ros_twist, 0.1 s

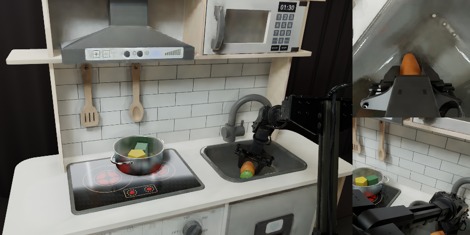R 369 -161 -33, 23 2 -97, -72 -67 -18, 35. Camera -188 336 384, 84 -40 -37, -42 -91 4

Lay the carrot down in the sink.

twist: {linear: {x: 0.000, y: 0.000, z: 0.000}, angular: {x: 0.00, y: 0.00, z: 0.00}}
gripper: {position: 0.023}
